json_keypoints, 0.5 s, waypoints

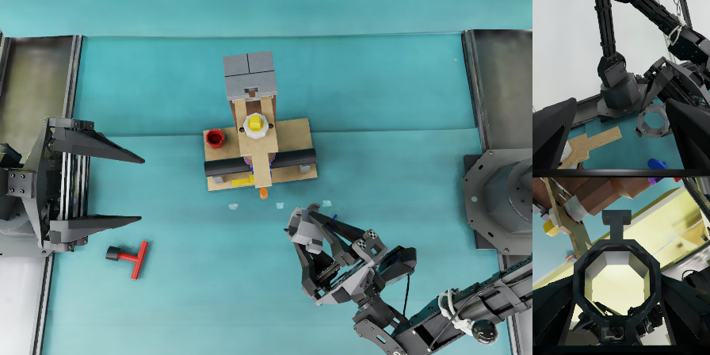R -71 -51 178, 78 62 -4, -38 43 -82, 49. L -49 162 339, -14 -99 9, -94 10 -33, 61. Camera -158 -3 784, 26 2 -96, 0 -100 -2
{"right": {"points": [-165.2, -125.6, 183.0, -57.9, -66.4, 206.9, -84.3, -36.3, 150.1]}, "left": {"points": [-32.0, 280.3, 327.4, -86.8, 166.2, 325.3, -10.9, 157.9, 352.3]}}

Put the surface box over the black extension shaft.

{"right": {"points": [-135.8, -150.8, 219.4, -24.7, -105.2, 207.6, -37.4, -83.1, 202.1]}, "left": {"points": [-1.2, 344.7, 410.7, -45.0, 226.4, 397.9, 37.1, 224.2, 401.1]}}
